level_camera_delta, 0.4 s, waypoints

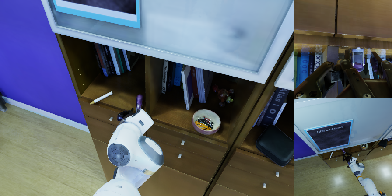R -41 737 585, 12 51 85, -99 0 13, 39. Camera 756, 0 74 67, 100 0 0

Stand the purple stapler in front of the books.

R499500508501499500496
